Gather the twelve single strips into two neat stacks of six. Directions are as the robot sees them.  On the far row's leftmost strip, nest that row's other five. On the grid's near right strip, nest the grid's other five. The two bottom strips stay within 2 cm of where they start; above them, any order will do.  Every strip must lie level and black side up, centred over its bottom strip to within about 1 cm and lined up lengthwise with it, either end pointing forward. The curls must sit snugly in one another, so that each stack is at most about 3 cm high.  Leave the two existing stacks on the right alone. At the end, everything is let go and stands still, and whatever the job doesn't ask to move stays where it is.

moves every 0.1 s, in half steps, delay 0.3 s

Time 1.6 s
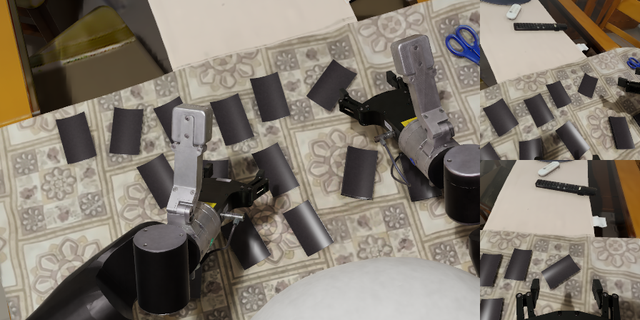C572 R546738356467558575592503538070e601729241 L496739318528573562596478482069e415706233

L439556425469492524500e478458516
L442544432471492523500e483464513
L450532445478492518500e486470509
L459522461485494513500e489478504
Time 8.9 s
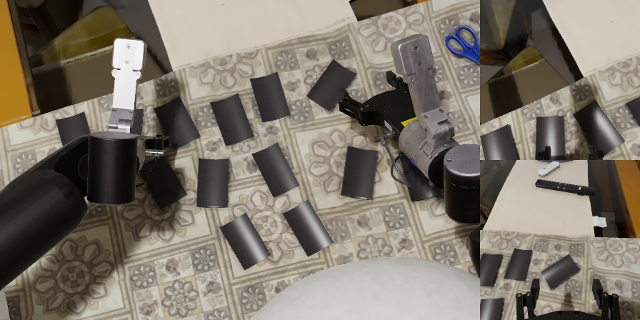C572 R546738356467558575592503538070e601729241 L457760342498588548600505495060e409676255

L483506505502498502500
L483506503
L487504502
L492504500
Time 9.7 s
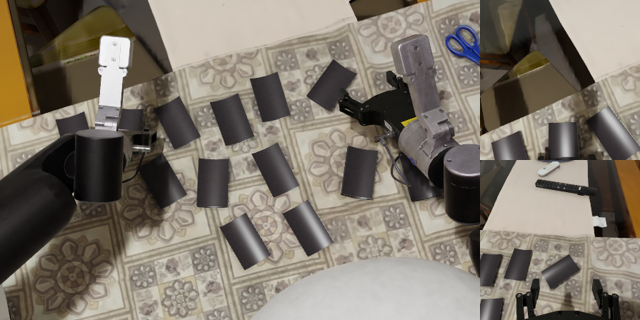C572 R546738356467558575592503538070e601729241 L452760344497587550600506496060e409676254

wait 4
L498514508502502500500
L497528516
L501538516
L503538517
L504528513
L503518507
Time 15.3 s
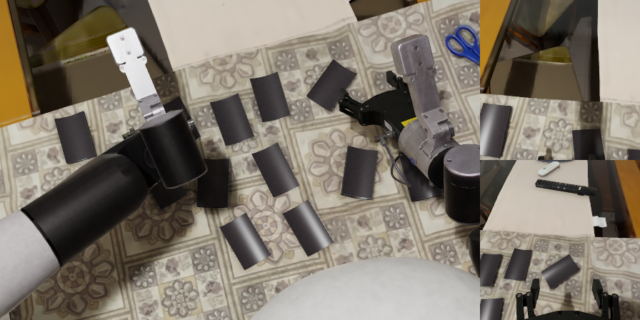C572 R546738356467558575592503538070e601729241 L464760347478586546590499544060e422684265

L524504503500498500500
L518506500
L518506500
L516504499
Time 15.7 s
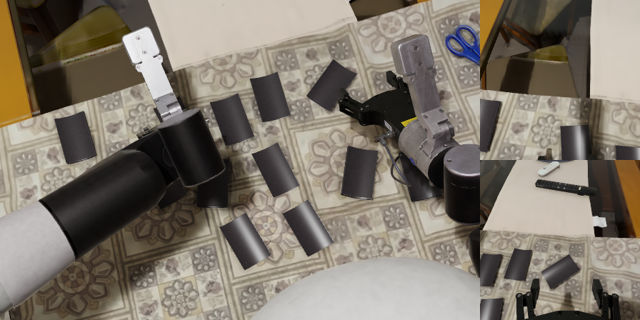C572 R546738356467558575592503538070e601729241 L469760348478586546589499545060e426683268

L516504501498498500500
L514504501
L512502500e509492508
L506500499e503490505
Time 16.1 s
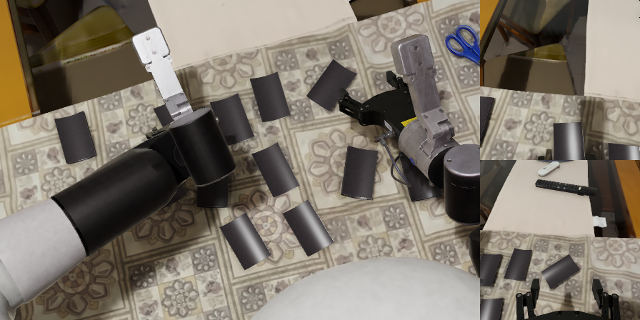C572 R546738356467558575592503538070e601729241 L472761348478586546589499546060e428684269

hold
hold
hold
hold
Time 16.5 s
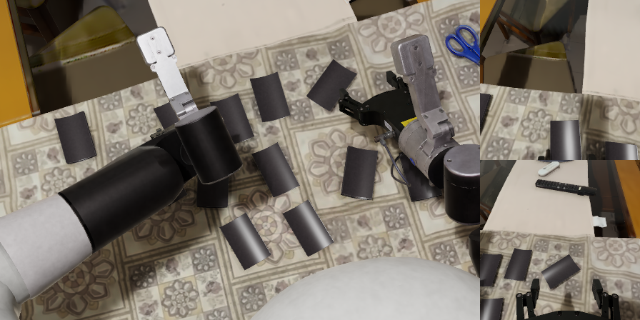C572 R546738356467558575592503538070e601729241 L473761348477587545588499547060e430683271

L497514507
L493528515
L489536514
L491538515500502502500
L494528511
L497518506
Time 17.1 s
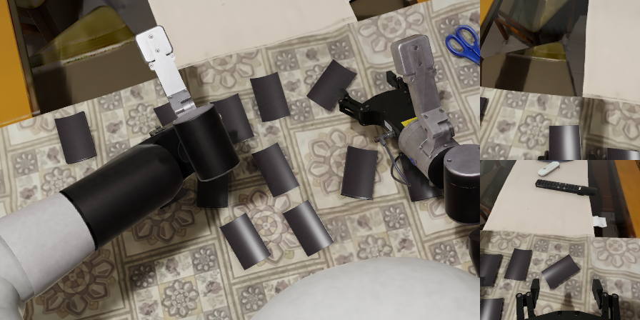C572 R546738356467558575592503538070e601729241 L473764350478586545588498547060e431684271

L500508502500502500477
L498506498500502500477
L497506495498500502485
L497506495498500502490
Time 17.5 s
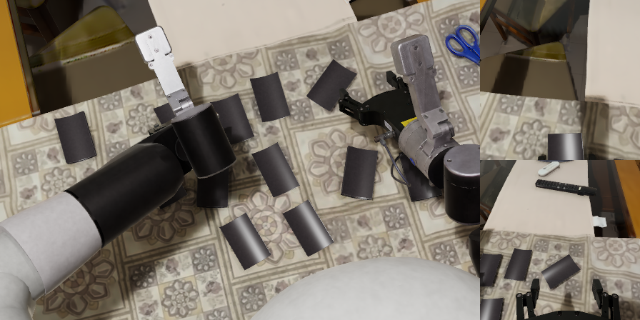C572 R546738356467558575592503538070e601729241 L472769353478586546589498546056e433686271

L487492491498500502490
L478478490498502500490
L455470489500504500490
L440470486500506500490
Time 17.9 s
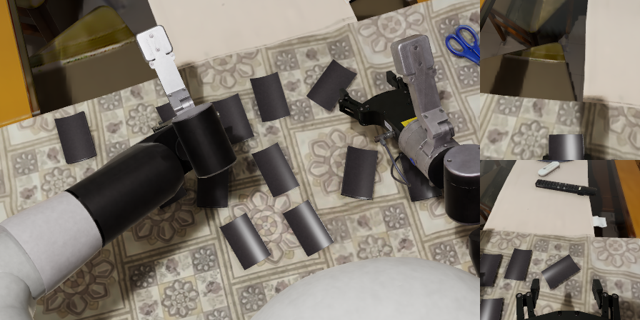C572 R546738356467558575592503538070e601729241 L472769352478586546589499546047e432685271

L438474484500506502490
L436480485500506502490
L432486485498508500490
L424490481498506500490
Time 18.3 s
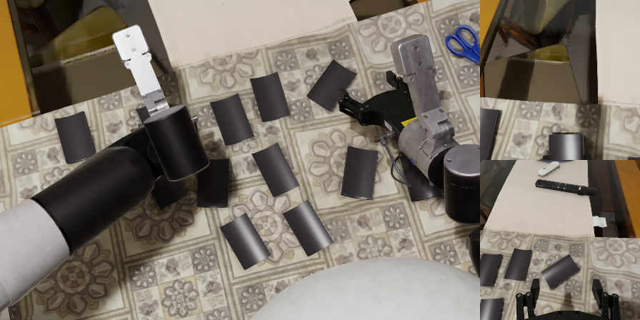C572 R546738356467558575592503538070e601729241 L463764350479587546590499543047e424682267

L451492488
L451498488500504502490
L449500488500508502490e470500464
L440500486e470500464
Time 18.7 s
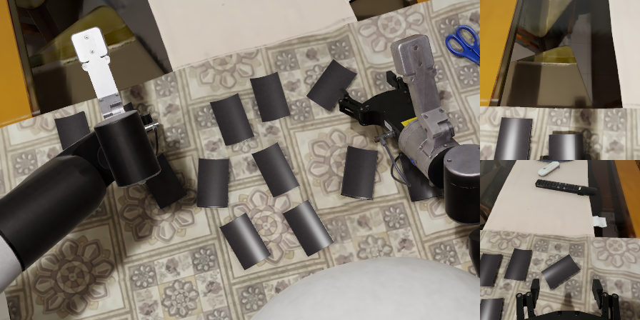C572 R546738356467558575592503538070e601729241 L450761347482587546592499539047e414678260

L458502488498504500490
L473500493
L476502495
L478504498
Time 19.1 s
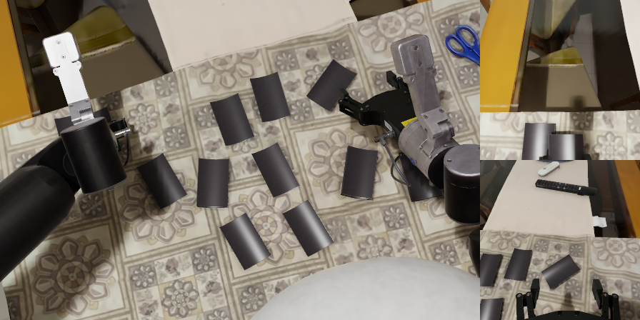C572 R546738356467558575592503538070e601729241 L440761344483587546593500536047e409677254

L476506497500502500490
L478506496
L480506496
L482506497500502502490
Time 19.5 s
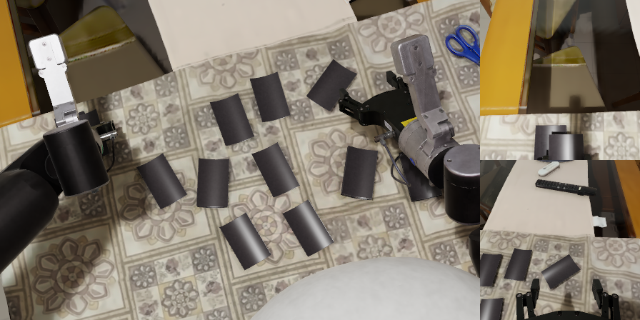C572 R546738356467558575592503538070e601729241 L436761344484587546594500534047e407676252

L482506497
L483506495
L489504496
L494504497
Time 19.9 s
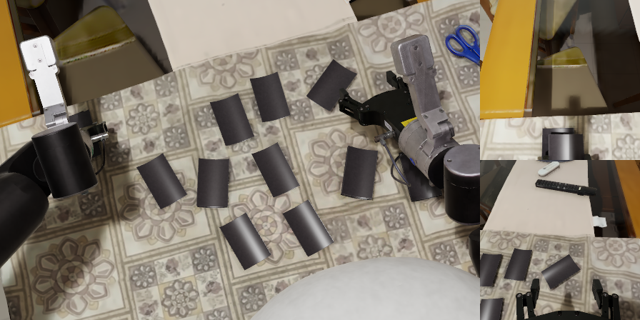C572 R546738356467558575592503538070e601729241 L433762344484587547594500533047e406676250

L496504497
L498504498
L498502498
hold
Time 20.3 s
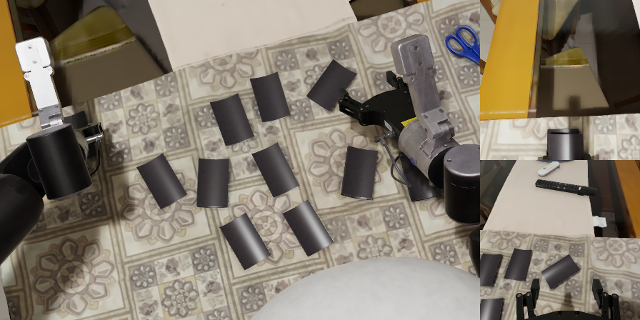C572 R546738356467558575592503538070e601729241 L432763344484587547594500533047e406676250

hold
R506502501 L497508506498502500490
R512502500498500498500 L493514513
R518504501496498497500 L498510512500500500514
R516504501e527488509 L501506504500500500514
R520504504496500497500 L502502500500500500510
R520506502 L502498500
R522504502496498497500 L518488501
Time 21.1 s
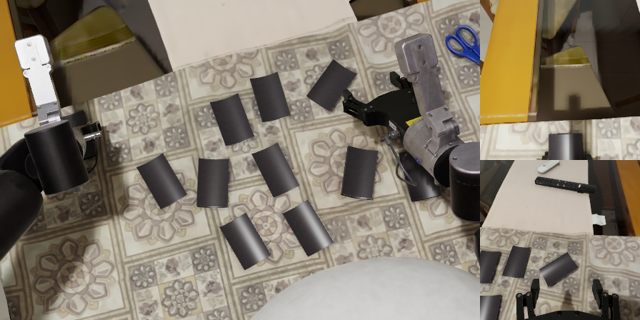C572 R548739356467559574592503539070e603728242 L430765345484587546595500532054e407676251

R524508501e539482510 L534478503
R528510503497500495500e541478510 L558476507
R528514501495500493500 L572480508
R520510500494498497500 L574484506
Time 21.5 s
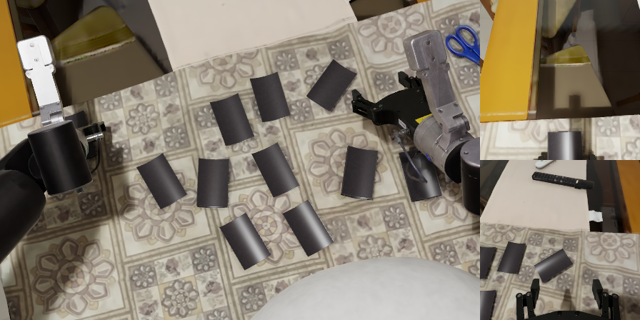C572 R552740356467561572592503540070e607726243 L432764344484588545594501533060e407677252

R520510502 L572488506502502500500
R522510502496498497500e535478507 L574490506
R522512500495498495500e539474510 L580494506
R518506501 L550494504
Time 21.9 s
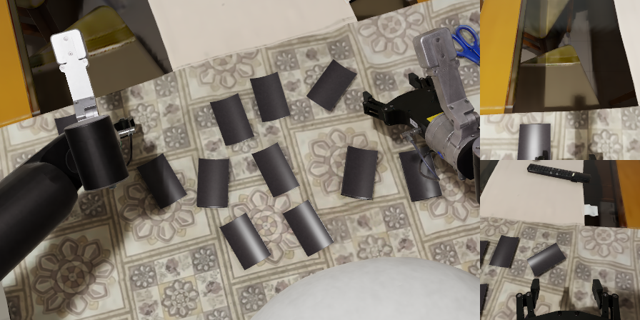C572 R556742357468564570591502541070e613723244 L444761345483587546594501533060e411677256

R512506500 L550496504
R514510501498500498500 L562496504
R520510500496500497500e533472507 L581496504500500500500
R512506500e535472509 L548498503
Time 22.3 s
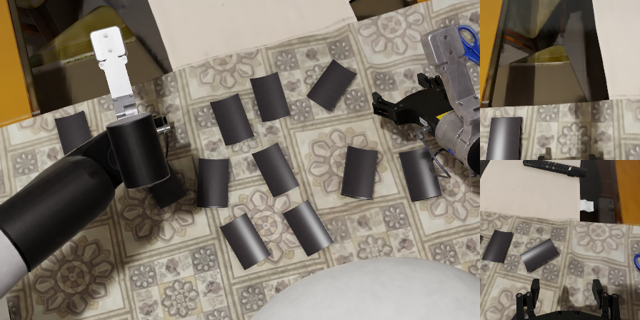C572 R559743357468566568591501542070e618719246 L457760346483587546595501532060e417679262

R514508501 L550498504
R511510498496498497500 L558500505
R515510499 L578500505
R510504502e523476507 L548498503
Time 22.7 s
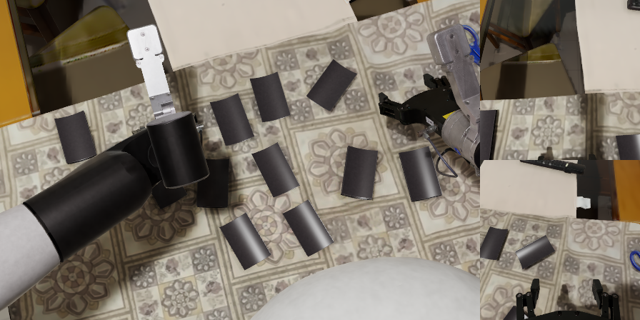C572 R562744357469567567591501541070e623716247 L468759347482587546595502532060e423681267

R510504502e527472509 L546500503502500500500
R515508499497498495500 L550502506
R513510498 L558504503e544498525
R508506500 L544502503e537494519
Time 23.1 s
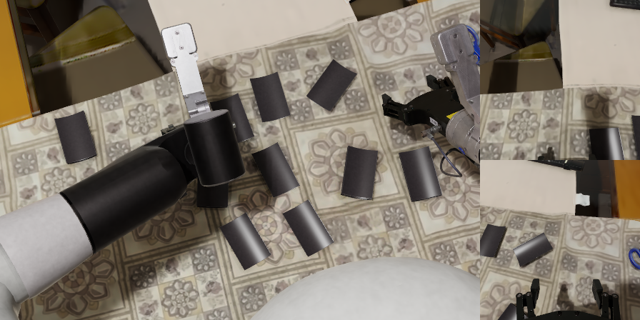C572 R564745357468568566591501542070e626713247 L479760348482587547595502533060e431683271

R506504501e517480505 L526498505
R508504502e521476508 L520500504
R509508498 L520502504
R507508497496498497500 L522504500
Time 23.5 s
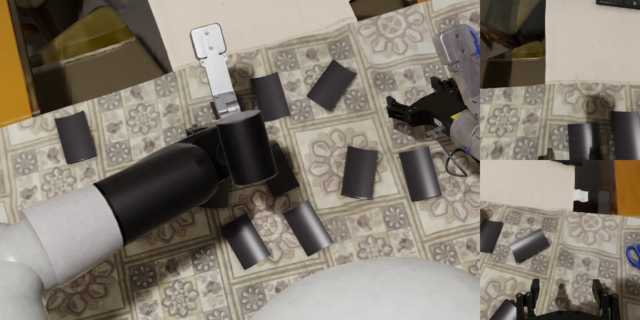C572 R565746357469569565590501543070e628710248 L489760348482586547595502532060e438683275

R506506499 L516504499
R506502501 L514504501
R504502501e513482507 L514502501
R506502501e515480507 L514502501
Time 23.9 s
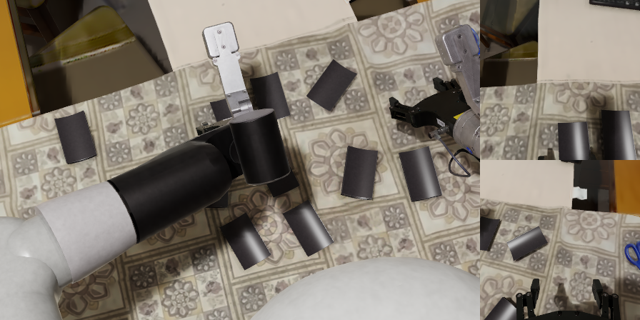C572 R567747357469570564590500543070e631707249 L493761349482586547595502532060e441683276

R508504500 L512504500
R502504498 L508502500
hold
hold
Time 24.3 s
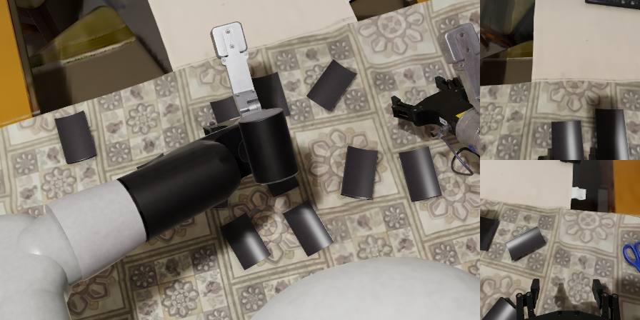C572 R567747357469570564590500543070e633704250 L495761349482586547595502532060e444684277

hold
L497514507
L493528515500498500500
L493536517
L495536517
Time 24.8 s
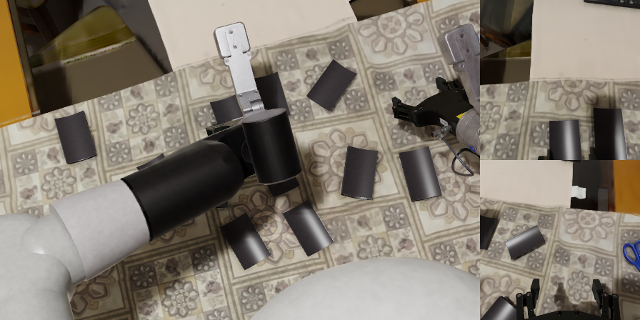C572 R568748357469570564590500543070e633704250 L496762350482586547594502533060e445684277

L495526513
L497516507
L499506504500500502476
L500506500498500502476
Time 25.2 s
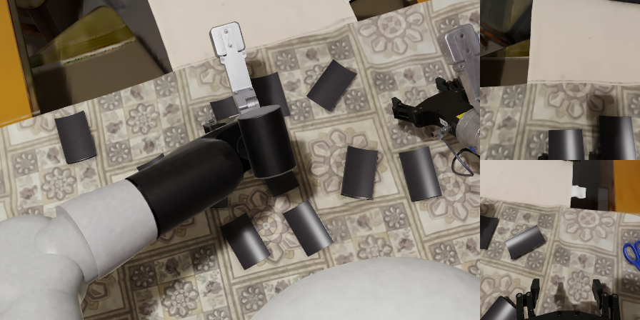C572 R568748357469570564590500543070e633704250 L494768353482586547594502534060e447686277

L496506497498500502485
L495506495498500500488
L485494493498500500488
L475482491498500500488
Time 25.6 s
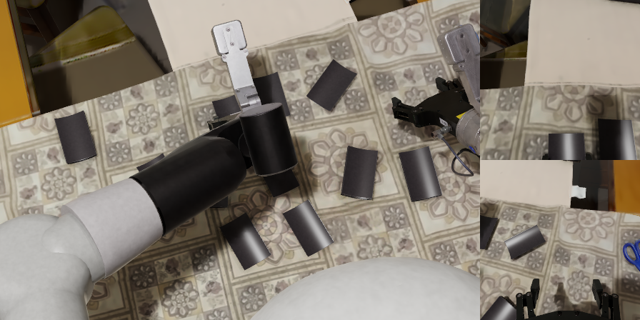C572 R568748357469570564590500543070e633704250 L495769354481586547594502533049e448687277

L453474491
L438472492
L436476492
L439480490
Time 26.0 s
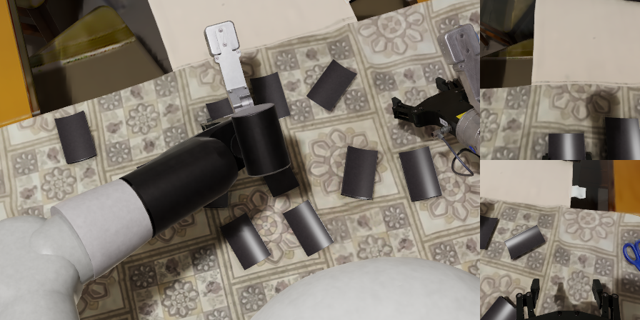C572 R568748357469570564590500543070e633704250 L491767353482587546594502533049e444686276

L433482489
L427484488
L454488493
L454492493
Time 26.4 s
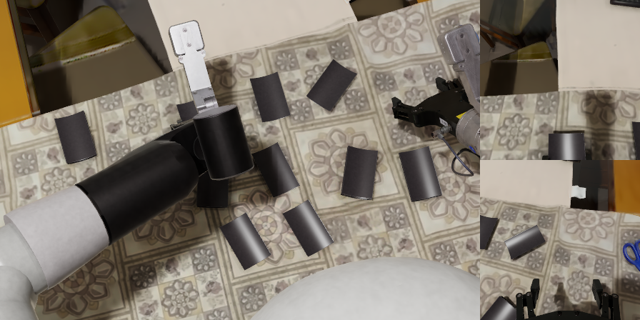C572 R568748357469570564590500543070e633704250 L479763350481587546594503533049e433683273

L443492491
L423490489500500498490
L453492493
L452494495
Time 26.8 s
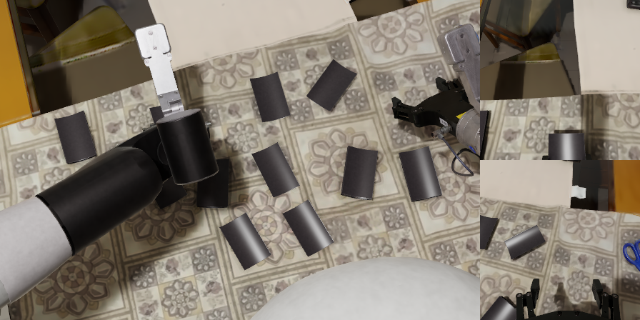C572 R568748357469570564590500543070e633704250 L468762348482587546594502533049e424680268

L443494491
L423494489
L453496493
L454498493
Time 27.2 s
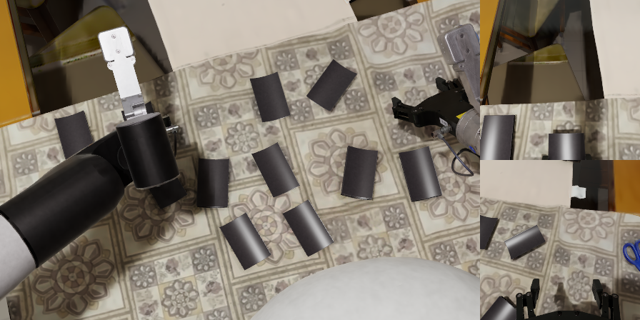C572 R568748357469570564590500543070e633704250 L457761346483587546594501533049e417678262

L451500492
L442500493e476502467
L456500494e481504472
L476502495
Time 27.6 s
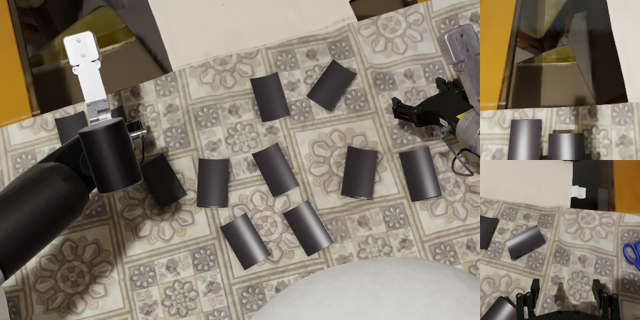C572 R568748357469570564590500543070e633704250 L446761344483587546594501533049e411676257

L480502498
L480502500
L476504499500500498490
L480504498
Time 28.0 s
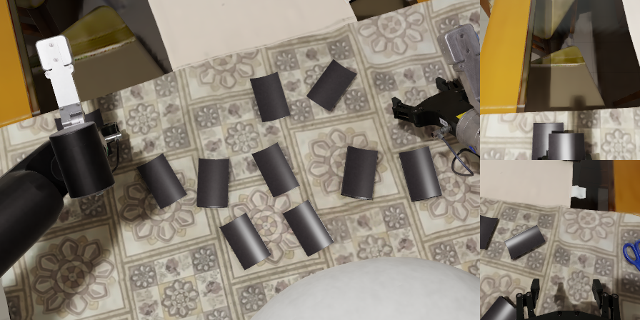C572 R568748357469570564590500543070e633704250 L438761343483587546594501533049e408676252

L480504496
L484504497
L484504499
L484504499
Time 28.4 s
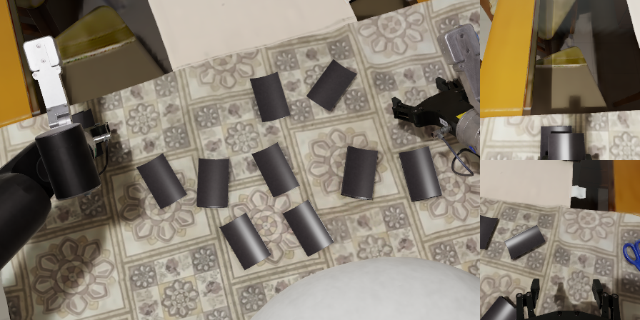C572 R568748357469570564590500543070e633704250 L434761343484587547594500533049e406676250

L490502498
L496502497
L498500498
hold
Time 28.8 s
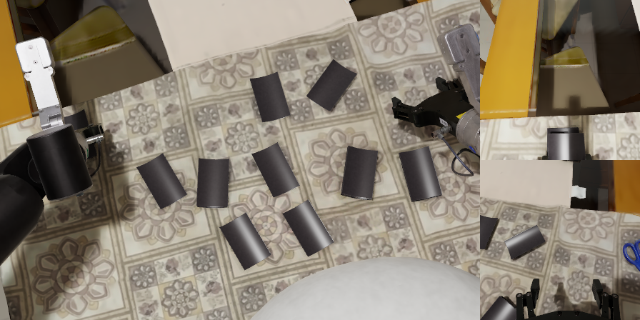C572 R568748357469570564590500543070e633704250 L432762343484587547594500533049e406676249

hold
hold
hold
L497506507
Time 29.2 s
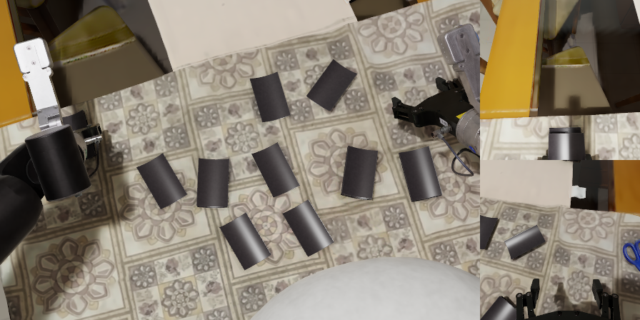C572 R568748357469570564590500543070e633704250 L431762343484587546594500533049e406676249

L493512515
L496512509498502500514
L500508502498502500512
L500502502500500500509
L502498502
L520488504
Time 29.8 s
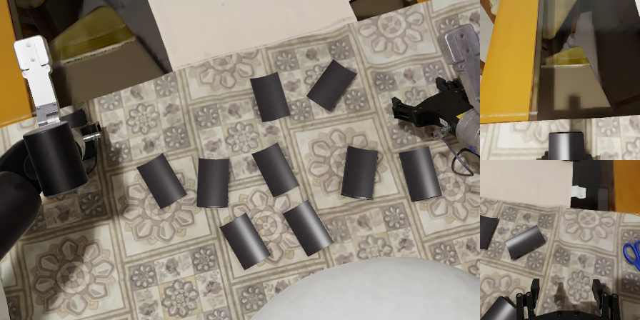C572 R568748357469570564590500543070e633704250 L430764344484587546595500532055e406676250

L536478505502500500500
L561476512506502501500
L571482514506502501500
L581488512506504499500
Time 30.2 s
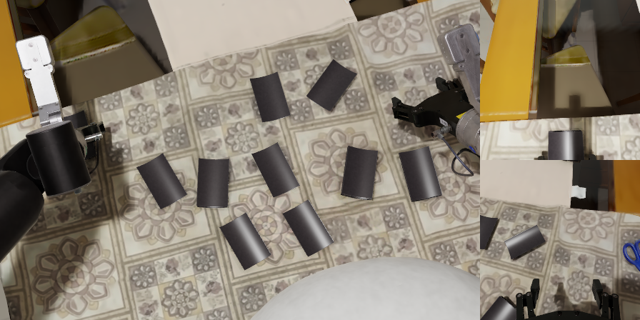C572 R568748357469570564590500543070e633704250 L432763344484587546595501532060e407676251

L549494508
L550496506
L561494510504500501500
L579496511506502501500
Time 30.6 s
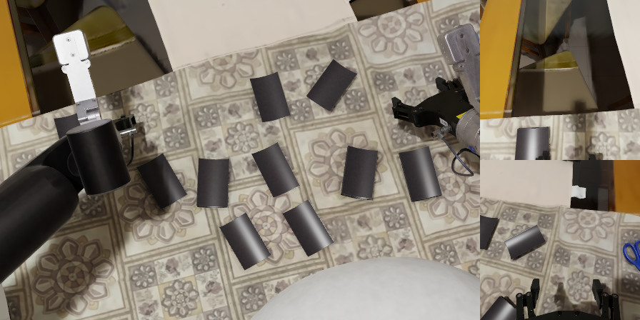C572 R568748357469570564590500543070e633704250 L445760346484585549595501531060e411677256

L556498507
L556500507
L564500508504502501500
L579498511506502499500
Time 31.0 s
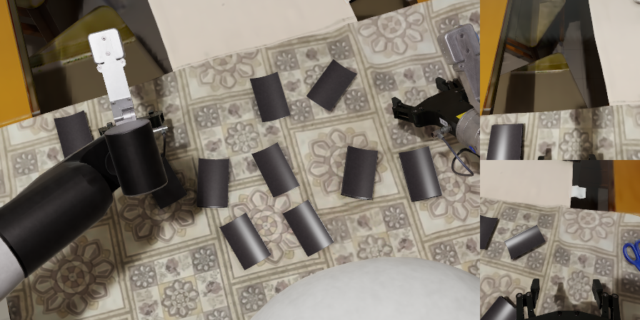C572 R568748357469570564590500543070e633704250 L456759348483584552595501530060e416679261

L554500506
L552502506502502500500
L561502510504502501500e542498533
L578502509504502501500e554498537
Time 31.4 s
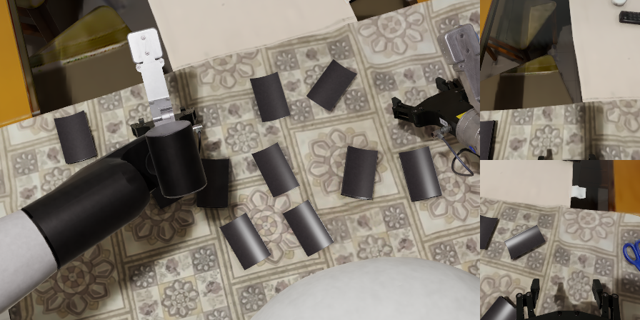C572 R568748357469570564590500543070e633704250 L468759349483582554596500529060e422682266

L551498510
L551500508504502501500
L559504510
L576506509504502501500
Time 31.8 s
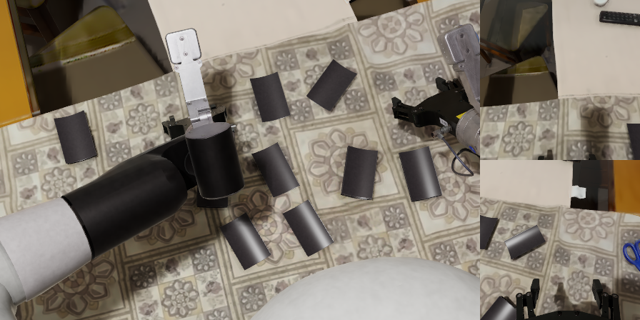C572 R568748357469570564590500543070e633704250 L480759351483581556596500528060e430682271

L554504506e546494523
L552506506502502500500e547492521
L554500515506502503500
L561502510
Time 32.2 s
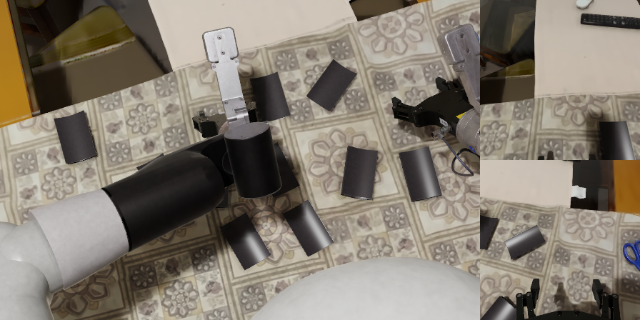C572 R568748357469570564590500543070e633704250 L492760353483580558596500527060e440684275

L548506505
L528504503502500500500
L522504504
L522506504
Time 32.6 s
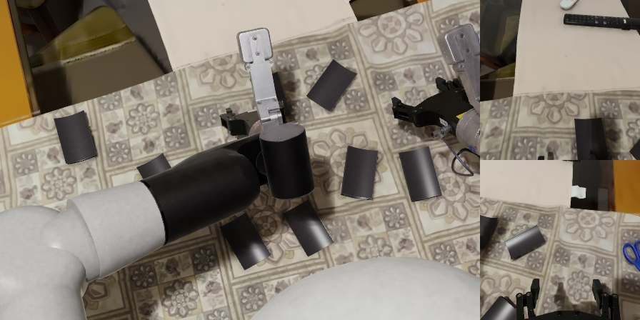C572 R568748357469570564590500543070e633704250 L503761355483578560597501526060e449684278

L524504505
L520504504502500500500
L518504503
L516504501e517494505
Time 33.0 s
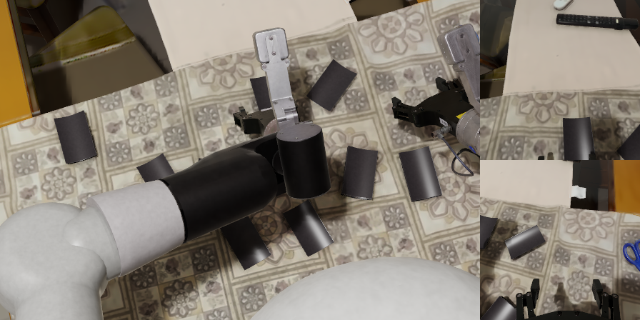C572 R568748357469570564590500543070e633704250 L507761356483577561597501526060e454685279

L516502503e515494505
L513498507
L511500504
L506502501
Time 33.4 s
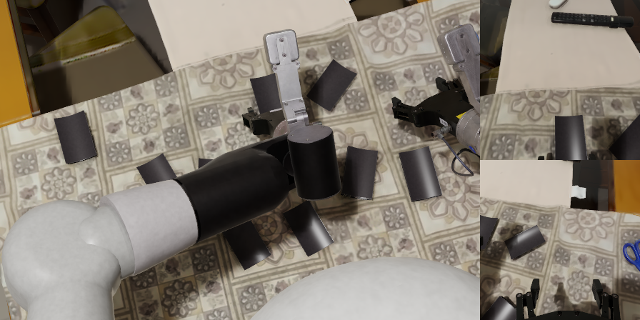C572 R568748357469570564590500543070e633704250 L511762356483577561597501526060e457685280

hold
hold
hold
L498512510502500500500
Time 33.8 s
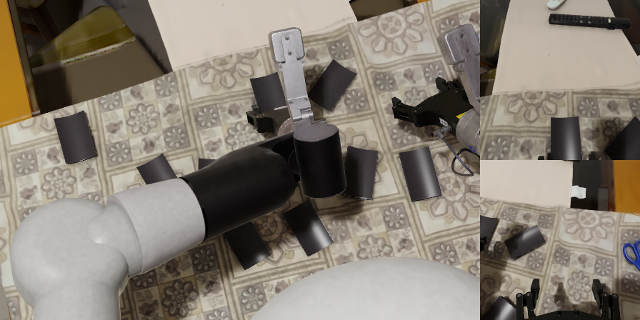C572 R568748357469570564590500543070e633704250 L512762357483577562597501526060e460685280

L496524520
L493530523
L493530523
L495522517
L496516509
L499508504500500500477
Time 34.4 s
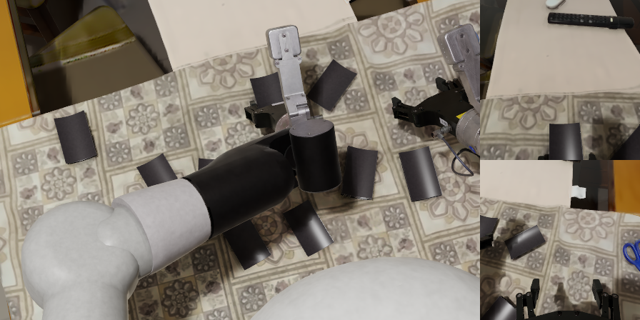C572 R568748357469570564590500543070e633704250 L511767361483576562597501526060e462686279

L498508498500500500476
L495508495498500500484e495514493
L495508495498500502489e495516493
L485498491498498500489
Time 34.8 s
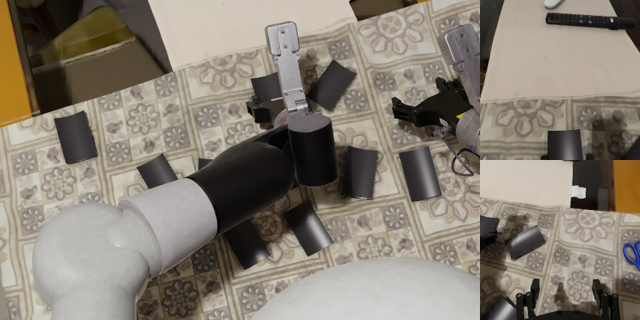C572 R568748357469570564590500543070e633704250 L511769363483576563597500526050e464688279

L476486487498498500489
L454478487
L439470488500498500490
L445476491
